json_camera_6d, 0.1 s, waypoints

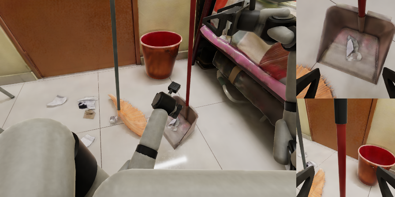R 219 -276 491, -68 -44 59, 72 -56 42, 89. L 106 45 727, 37 20 91, 79 44 -42, 89. Base. Camera 798, 0 -69 -73
{"right": {"position": [0.219, -0.276, 0.491], "rotation": [-0.145, -0.705, -0.694, 0.720, -0.556, 0.415], "gripper": 0.089}, "left": {"position": [0.106, 0.045, 0.727], "rotation": [0.484, -0.875, -0.007, 0.793, 0.442, -0.419], "gripper": 0.089}, "base": [0.000, 0.000, 0.000]}

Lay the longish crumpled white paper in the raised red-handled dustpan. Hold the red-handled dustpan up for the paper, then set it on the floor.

{"done": true}
